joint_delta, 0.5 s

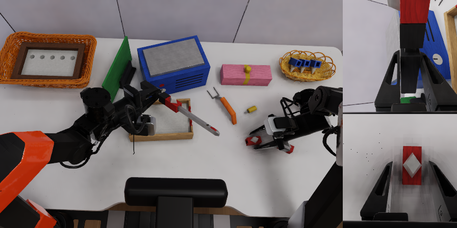R joints -8 118 -68 55 43 -115, 271 -251 14, -13 71 -70, 98 18 1, 41. L joints -35 99 -37 -50 -13 76, 348 52 143, 65 -71 -26, -41 -3 -91, 22. Camera 18 8 744, 41 0 -91, 4 -100 2

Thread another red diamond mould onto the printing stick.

R500501503497500500459 L500500500500500500478
